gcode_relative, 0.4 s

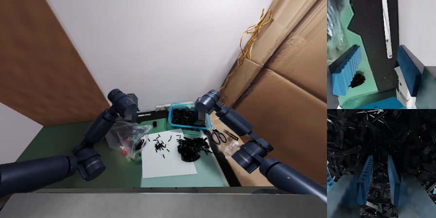R 591 -221 51, 23 6 -97, -96 16 -22, 17. L 588 183 107, 37 -8 -93, 93 0 37, 39. Base. Head 0 52. Camera 154 1 703, 62 0 -78, 0 -100 0

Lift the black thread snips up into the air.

T1 G91 G1 X-6.0 Y-10.9 Z8.4 A-1.9 B1.7 C-1.9 S15.9
T2 G91 G1 X0.0 Y0.0 Z0.0 A0.0 B0.0 C0.0 S39.6
